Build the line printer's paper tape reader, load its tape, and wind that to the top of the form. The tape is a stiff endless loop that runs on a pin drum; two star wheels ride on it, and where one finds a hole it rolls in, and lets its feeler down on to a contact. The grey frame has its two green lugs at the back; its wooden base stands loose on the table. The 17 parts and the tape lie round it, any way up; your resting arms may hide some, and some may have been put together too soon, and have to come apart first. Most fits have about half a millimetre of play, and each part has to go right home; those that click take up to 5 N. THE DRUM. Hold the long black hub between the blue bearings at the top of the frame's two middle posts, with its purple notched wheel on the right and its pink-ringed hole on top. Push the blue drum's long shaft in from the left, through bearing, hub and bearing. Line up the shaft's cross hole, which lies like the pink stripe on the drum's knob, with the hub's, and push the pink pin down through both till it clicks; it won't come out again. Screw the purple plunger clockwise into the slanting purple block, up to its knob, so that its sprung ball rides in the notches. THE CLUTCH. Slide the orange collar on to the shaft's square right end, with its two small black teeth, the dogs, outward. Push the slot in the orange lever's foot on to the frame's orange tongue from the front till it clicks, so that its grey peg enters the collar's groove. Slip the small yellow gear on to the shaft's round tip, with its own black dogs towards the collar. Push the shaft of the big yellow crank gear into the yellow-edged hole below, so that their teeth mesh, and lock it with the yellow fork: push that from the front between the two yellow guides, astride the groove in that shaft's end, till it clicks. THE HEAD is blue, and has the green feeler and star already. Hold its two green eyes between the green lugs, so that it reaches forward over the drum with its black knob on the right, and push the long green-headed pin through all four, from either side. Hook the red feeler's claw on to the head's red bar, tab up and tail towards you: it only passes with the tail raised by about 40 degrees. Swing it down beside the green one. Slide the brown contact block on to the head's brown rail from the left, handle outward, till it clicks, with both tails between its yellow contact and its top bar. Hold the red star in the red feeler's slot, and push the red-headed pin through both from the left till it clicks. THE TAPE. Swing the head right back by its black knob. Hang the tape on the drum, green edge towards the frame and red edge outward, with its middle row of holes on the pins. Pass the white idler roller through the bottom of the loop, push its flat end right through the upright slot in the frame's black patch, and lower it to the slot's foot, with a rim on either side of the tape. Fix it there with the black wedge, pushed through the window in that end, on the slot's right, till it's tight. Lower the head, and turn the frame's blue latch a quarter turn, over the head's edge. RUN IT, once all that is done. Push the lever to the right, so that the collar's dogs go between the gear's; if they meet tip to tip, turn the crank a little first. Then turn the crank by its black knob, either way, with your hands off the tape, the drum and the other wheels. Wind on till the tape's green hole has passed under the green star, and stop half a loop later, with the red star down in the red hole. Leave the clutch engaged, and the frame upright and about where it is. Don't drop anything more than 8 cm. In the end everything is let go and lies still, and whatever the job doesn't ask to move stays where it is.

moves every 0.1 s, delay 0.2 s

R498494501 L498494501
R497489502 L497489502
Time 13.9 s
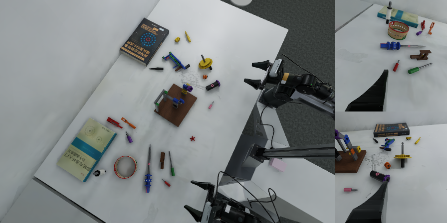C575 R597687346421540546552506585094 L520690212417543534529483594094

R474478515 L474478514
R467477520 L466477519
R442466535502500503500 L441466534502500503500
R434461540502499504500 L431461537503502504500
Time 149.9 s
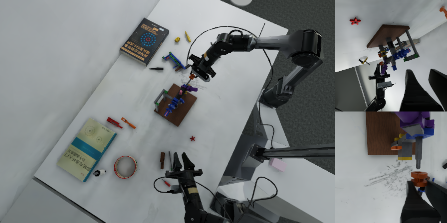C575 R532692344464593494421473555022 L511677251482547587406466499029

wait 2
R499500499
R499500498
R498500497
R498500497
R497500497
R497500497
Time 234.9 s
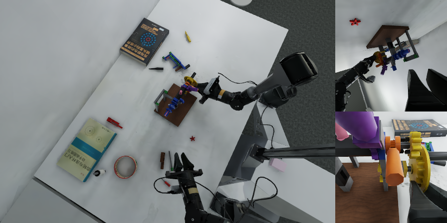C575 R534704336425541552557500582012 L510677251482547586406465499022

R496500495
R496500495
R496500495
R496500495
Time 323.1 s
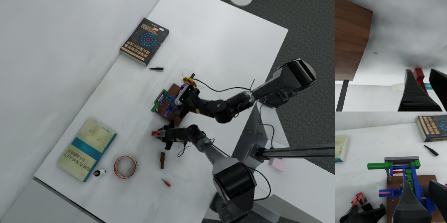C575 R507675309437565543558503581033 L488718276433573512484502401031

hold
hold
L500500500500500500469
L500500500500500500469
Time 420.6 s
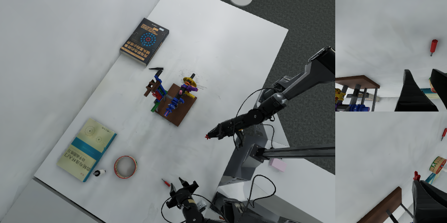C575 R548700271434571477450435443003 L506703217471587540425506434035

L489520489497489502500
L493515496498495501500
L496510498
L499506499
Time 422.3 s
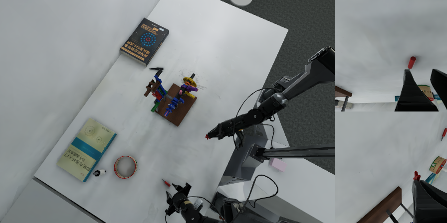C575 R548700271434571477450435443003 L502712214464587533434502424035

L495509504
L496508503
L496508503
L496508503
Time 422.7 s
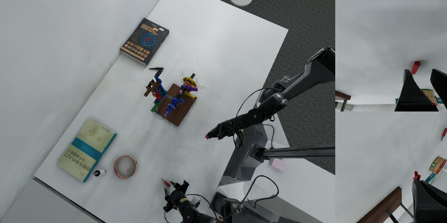C575 R548700271434571477450435443003 L500716215464587534434502425035

L496508503
L497507503
L498505503
L499503502
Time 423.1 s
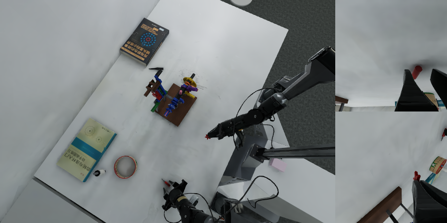C575 R548700271434571477450435443003 L499719216463587533435501424035

L500502501
L501502500500501500466
L501502500500501500466
L502502501500501499479
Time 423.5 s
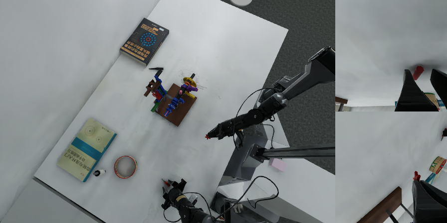C575 R548700271434571477450435443003 L498719216462587533434500425015

L503502501500500499492
L503502501500500499493
L502502501500500499493
L502502501
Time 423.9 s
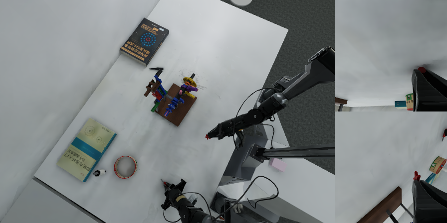C575 R548700271434571477450435443003 L498719216462587533434500425009

L502502501
L502502501
L502501501
L502501501
L502502501
L502502501
L502501501
L501491501
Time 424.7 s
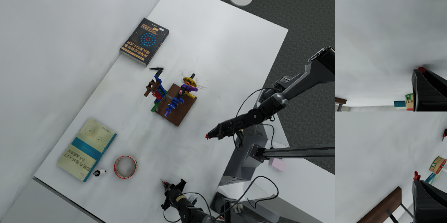C575 R548700271434571477450435443003 L498719216462587533435501424009

L499481501500500500493
L495471508500505501493
L490462517501510503493
L487465537501522503493
L487472553500531502493
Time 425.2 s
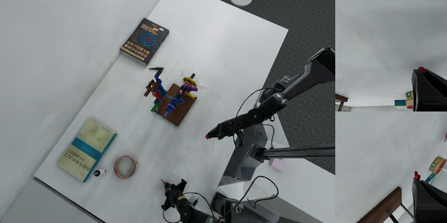C575 R548700271434571477450435443003 L497713218464587534432501427009

L491480569500540501493
L496486577499543500493
L506492581499545500493
L512495582500546501493
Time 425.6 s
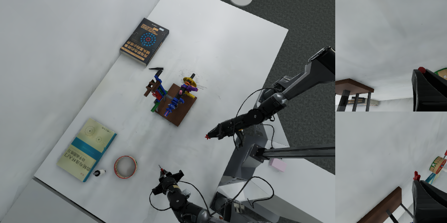C575 R548700271434571477450435443003 L494707242483587546407501463009

L521499579500546502493
L526500577501544502493
L529502567501538502493
L529503558501533501493
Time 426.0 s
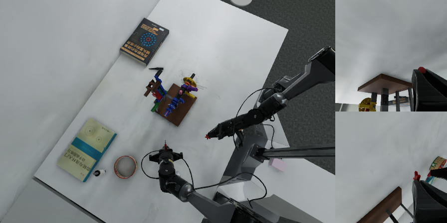C575 R548700271434571477450435443003 L500708265504587549400502506009

L524504545501523501493
L519504536501516501493
L512502525501509502493
L507500518501505502493
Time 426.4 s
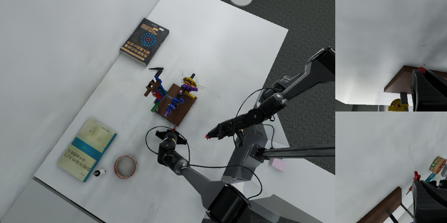C575 R548700271434571477450435443003 L509712281519587546406502534009

L502497511501502502493
L497494507502501502493
L495493505502500503493
L494493505502500503493
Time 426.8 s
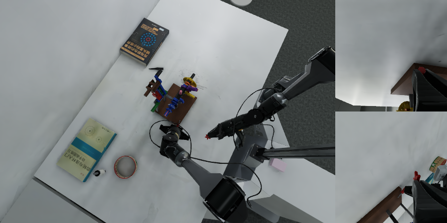C575 R548700271434571477450435443003 L512714285522587545408503538009

L494493505502500503493
L495493504
L496494503
L497495502
L498496502
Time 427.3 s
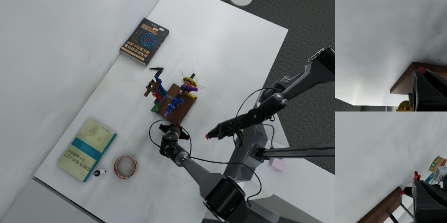C575 R548700271434571477450435443003 L511713285521587545408502538009

L499497501
L499497500
L500498500
hold
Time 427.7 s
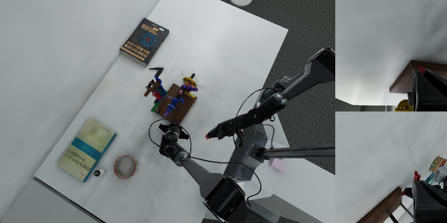C575 R548700271434571477450435443003 L511712286520586546408501539009

hold
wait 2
L501501501499500501493
L501503503498501502493
L501503503497501502493
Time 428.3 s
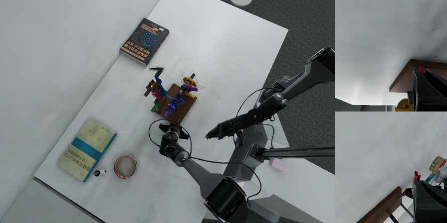C575 R548700271434571477450435443003 L511712286520587545408500539009

L501503504497501502493
L501505502497500501493
L501506502
L500508500
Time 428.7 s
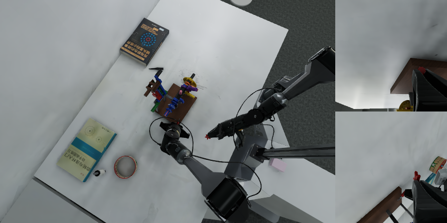C575 R548700271434571477450435443003 L512712287518588543409498541009

L500509500
L500508500
L500507500
L501506500
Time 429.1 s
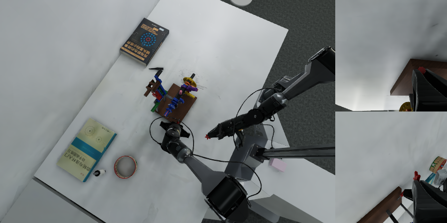C575 R548700271434571477450435443003 L511713287517589543409498541009

L501506499
L501505499
L501505499
L501504500
L501503500
hold
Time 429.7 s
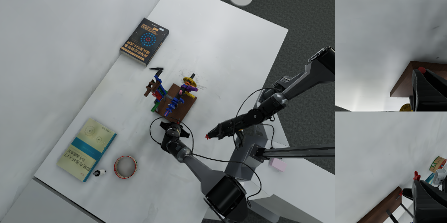C575 R548700271434571477450435443003 L511714287518589542409499541009

hold
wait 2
L500500500500500500514
L500500500500500500513
L500500500500500500510
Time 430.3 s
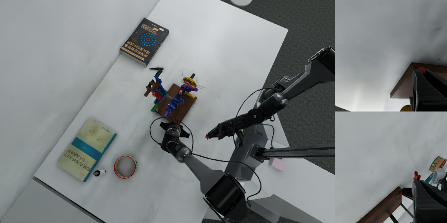C575 R548700271434571477450435443003 L511715287518589542409499541016

hold
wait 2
L500501500502500498500
L500501499505500497500
L500502498508500496500
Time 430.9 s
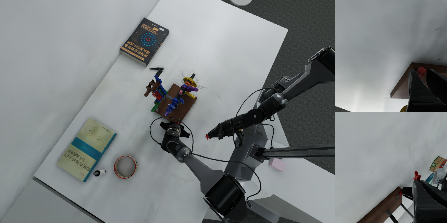C575 R548700271434571477450435443003 L512715287518589542409499540021

L499503497508500496500
L498502497509500496500
L497502497509499496500
L498502497509499495500
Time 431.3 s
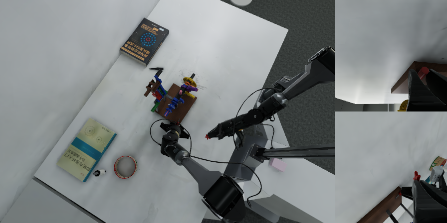C575 R548700271434571477450435443003 L512715288522584550409500541021

L498502497509499495500
L500502498509500495500
L502501498509501495500
L503500498508501495500
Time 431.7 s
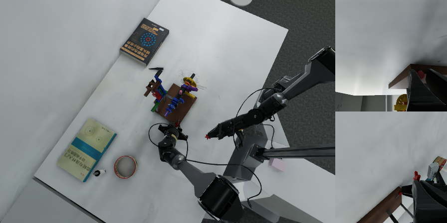C575 R548700271434571477450435443003 L510716287524578559408499539021

L502501497507501495500
L503501497506501495500
L503501497505501495500
L503500498503501496500
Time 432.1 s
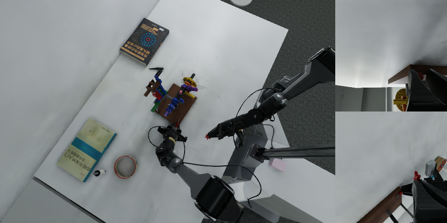C575 R548700271434571477450435443003 L510716287526572564408499539021

L504500498502501497500
L504500498
L504500498
L504500498
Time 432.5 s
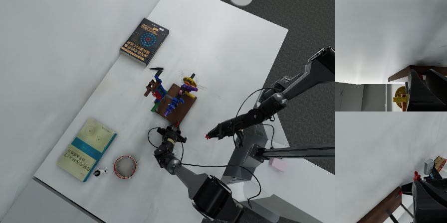C575 R548700271434571477450435443003 L510716287528570566408500539021

L503499499
L502499499
hold
hold
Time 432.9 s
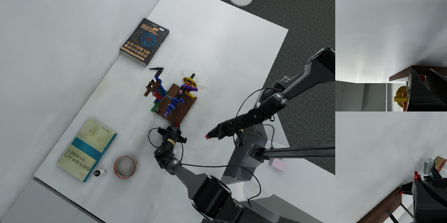C575 R548700271434571477450435443003 L511716287529569566408501539021

hold
hold
L500500500500500500480
L500500500500500500480
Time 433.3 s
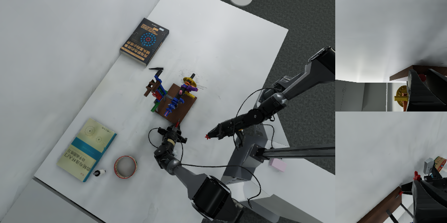C575 R548700271434571477450435443003 L511716287529569566408501539015

L500500500500500500492
L500500500500500500492
L500500500500500500492
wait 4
R495497500498504500497 L497494493
R491493501495507501497 L494489487
R482488503492514502497 L490479482502501502492
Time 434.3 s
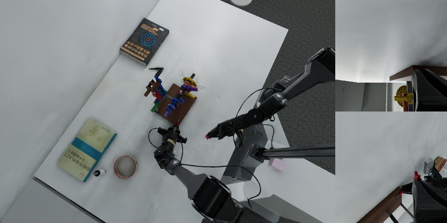C575 R548700271433571477449435444003 L511716286529569566408502539009

R475485504489519502497 L487471480503502503492
R466481507486524503497 L483457490512505508492
R462481510484527503497 L480446501520507512492
R459479514480532503497 L476438511526509519492
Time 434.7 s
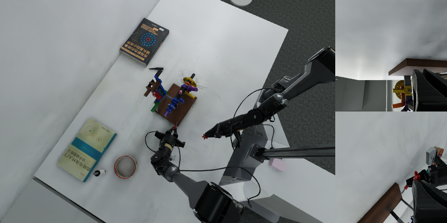C575 R539693272427566482442426465003 L506707281529565571409496541009

R457477516478534504497 L472433517530509522492
R458477518476536505497 L465434518528507528492
R460477520474537505497 L460436517526506532492
R463478521473536506497 L448446516520503537492
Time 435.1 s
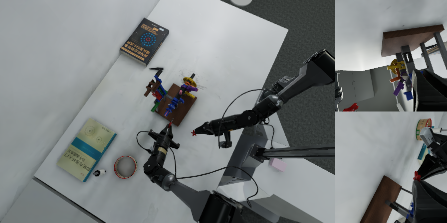C575 R527685275420559494441419499003 L498691284525549583416469543009

R465479523472536506497 L439454516514500541492
R468481524472535507497 L440465518508497539492
R470481525472535507497 L442474519504494536492
R473483525471534508497 L465484523502494524492
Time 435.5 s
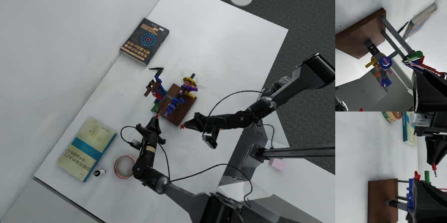C575 R515676281416553509456422544003 L481676290509540591438430536009

R475484525471534508497 L487490527501496515492
R478486526471534509497 L503494526500498507492
R480488526471534509497 L508495523500499504492
R483490527471533510497 L503495514501499503492
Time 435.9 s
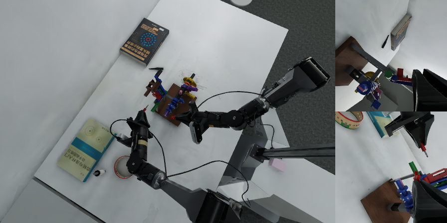C575 R506669289417550524486439578003 L474673296498539592452419534009

R485491527471533510497 L499494508501498502492
R486494526471532511497 L497494504
R488496525472532511497 L497495504
R488499524474529510497 L497495504
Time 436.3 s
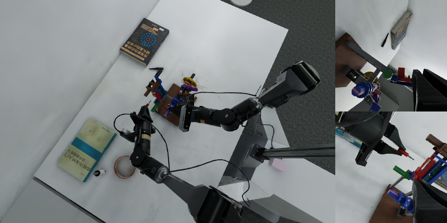C575 R500663298423550539528472592003 L476673299497539592452419533009

R489502523477526509497 L498495504
R485508522484519507497 L498495503
R482513521490513504497 L498496502
R482515516496507502497 L499497501
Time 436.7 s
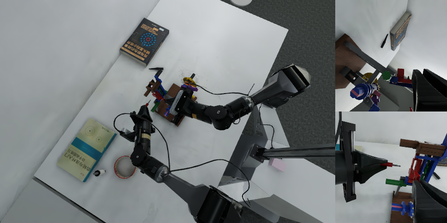C575 R496663305429553546553498585003 L475673300496539592453418533009

R484515513498503500497 L500498500
R490510507
R494506503
R495504499
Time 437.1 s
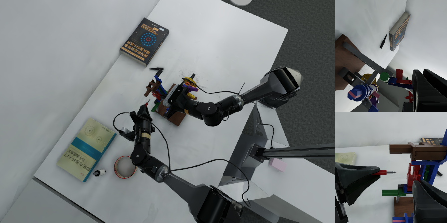C575 R493666309431554549558500582003 L475672300496539592453418532009

R495503498
R496503498
R496504498
R497503499
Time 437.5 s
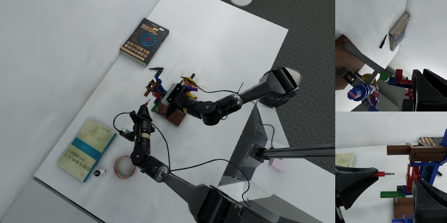C575 R492667309431554549558500582003 L475672300496539592453418532009

R498502500
hold
hold
hold
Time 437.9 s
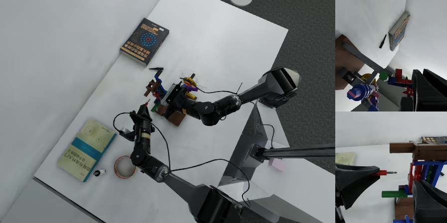C575 R492667309431554548557500582003 L475672300495539592453418532009

hold
R499501501
R498503503
R497504503
R496504504500499501497
R496504504
R496504504
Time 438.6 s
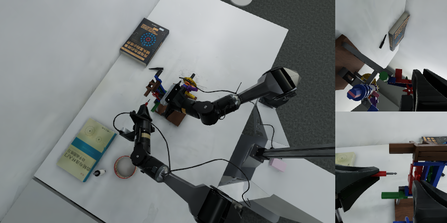C575 R491668310431554548557501582003 L475672300495539592453418532009

R497505504
R497505503
R497505503
R497504503
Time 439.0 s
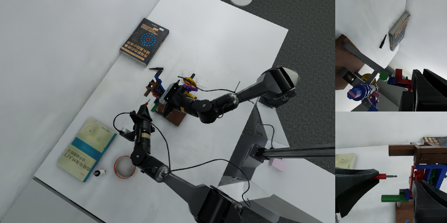C575 R490669311430554547557502582003 L475672300495539592453418532009

R496502503
R496501503
R497500502
R498500502
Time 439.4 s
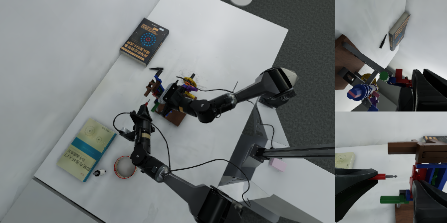C575 R489671312430554547557502582003 L475672300495539592453418532009

R498500501
hold
hold
hold
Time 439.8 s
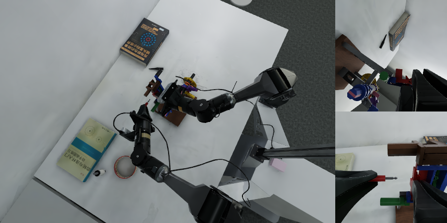C575 R488671312430554547557502582003 L475672300496539592453418532009

hold
R500499501 L502499503
L504499506499501501492
L505499508
L505498508499502500492
L504498508
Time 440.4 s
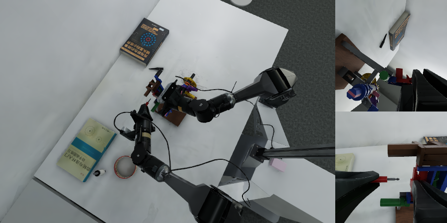C575 R488671312430554547557502582003 L476672301496539592453418533009

L503498506
L503500505
L501501504499501501492
L500501503
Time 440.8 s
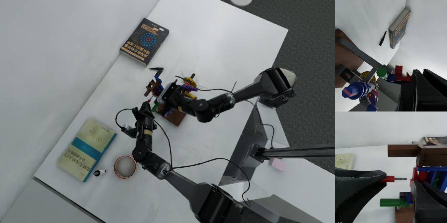C575 R488671312430554547557501582003 L478671303498539592454418533009

L499501502
L499502501
L499502501
L498502501
L498502501
L499502501
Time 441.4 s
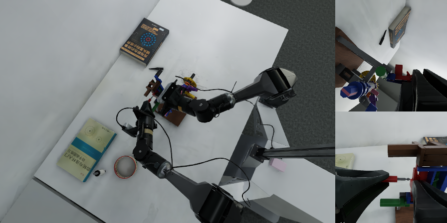C575 R488671312430554547557501582003 L478671304498539592455417534009

L500503500
L500502500
hold
hold
